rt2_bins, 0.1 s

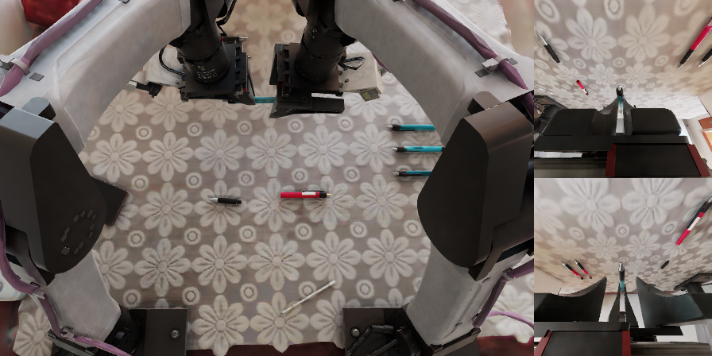R 371 -24 102, -2 13 -99, -100 0 2, 59. L 368 30 103, -2 -12 -99, 100 1 -2, 8. Camera 85 -1 609, 28 -1 -96, -1 -100 0

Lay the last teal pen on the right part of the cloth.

0 128 128 128 128 128 128 79 128 128 128 128 128 128 255
